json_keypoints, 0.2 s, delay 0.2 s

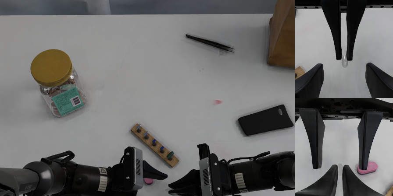R 210 17 81, -7 89 -45, 100 8 1, 6. L 208 48 75, 7 -83 -56, -100 -8 -1, 53. Camera -15 21 881, 48 7 -87, 5 -100 -5
{"right": {"points": [218.5, -89.9, 134.8, 197.2, 15.9, 80.9, 223.2, 18.1, 81.1]}, "left": {"points": [199.2, 147.2, 141.5, 171.0, 45.1, 74.3, 244.2, 50.8, 75.0]}}

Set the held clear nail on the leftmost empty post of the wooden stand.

{"right": {"points": [218.4, -90.0, 134.8, 198.2, 15.9, 80.8, 221.9, 17.9, 81.0]}, "left": {"points": [199.4, 147.0, 142.1, 191.3, 46.4, 75.1, 224.6, 49.0, 75.5]}}
